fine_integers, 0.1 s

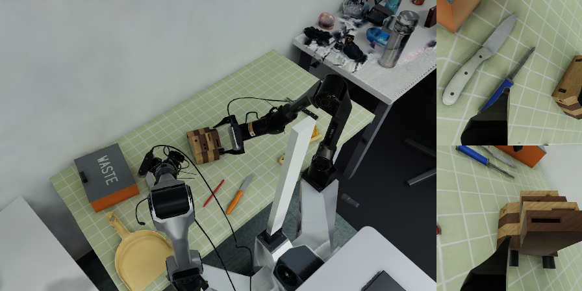R 312 -92 102, 62 56 -55, 77 -31 56, 89. L 324 127 83, 46 -31 -84, 33 -82 48, 87. Camera -321 443 1147, 47 -39 -79, -64 -77 0
31183,-9206,10238,-20481,-18452,-14951,8938,32434,12655,8349,25935,6090,5423,8660

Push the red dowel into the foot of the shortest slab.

31803,-8714,10416,-20342,-18411,-15232,8961,33076,13897,9684,26349,3474,7716,8664
